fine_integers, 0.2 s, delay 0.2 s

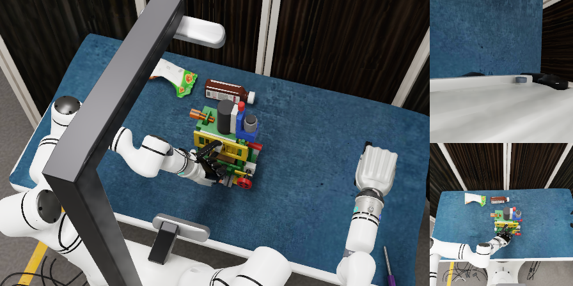R 425 -387 281, 45 31 -84, 88 1 48, 47, tips -14 70 142, -26 132 141, -27 81 80, -45 84 77, -63 89 72. L 414 -21 189, 96 -29 0, 1 1 -100, 20, tips 11 81 138, 24 120 137, 30 85 81, 49 88 78, 67 93 74. Camera -295 -242 1502, 47 16 -87, 31 -95 0
42537,-38662,28124,19524,21336,8332,4743,-1436,6993,14181,-2644,13243,14114,-2725,8062,8034,-4521,8413,7691,-6319,8859,7181,41384,-2114,18946,-10417,14256,-14147,2049,1143,8096,13836,2443,11990,13702,3044,8528,8106,4880,8837,7848,6653,9321,7398

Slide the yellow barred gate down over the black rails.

42539,-38640,28121,19528,21324,8327,5347,-1436,6992,14182,-2643,13208,14109,-2722,8063,8027,-4520,8413,7688,-6316,8859,7174,41375,-2052,17770,-10449,14263,-14129,0,1144,8073,13847,2442,11977,13697,3044,8528,8106,4878,8837,7840,6653,9321,7398
